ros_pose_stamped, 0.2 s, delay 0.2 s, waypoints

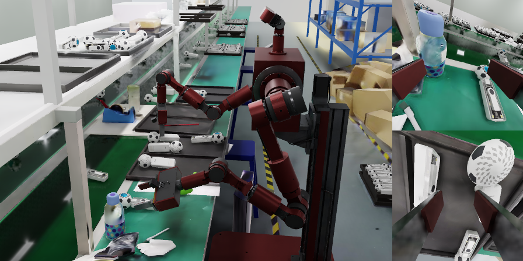R 556 -332 90, 3 0 -100, 28 -96 1, 44. L 461 421 130, 93 0 -37, 11 -96 27, 92. Camera 73 1705 861, 14 -93 -34, -99 -15 0
right_pose: {position: {x: 0.5561, y: -0.3321, z: 0.0897}, orientation: {x: 0.990, y: 0.139, z: 0.013, w: 0.001}}
right_gripper: {position: 0.0445}
left_pose: {position: {x: 0.4608, y: 0.4211, z: 0.1301}, orientation: {x: 0.817, y: 0.123, z: 0.557, w: 0.081}}
left_gripper: {position: 0.0918}

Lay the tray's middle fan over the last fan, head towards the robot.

right_pose: {position: {x: 0.5485, y: -0.4035, z: 0.0902}, orientation: {x: 0.966, y: 0.260, z: 0.001, w: 0.005}}
right_gripper: {position: 0.0427}
left_pose: {position: {x: 0.4626, y: 0.4200, z: 0.1314}, orientation: {x: 0.817, y: 0.123, z: 0.558, w: 0.081}}
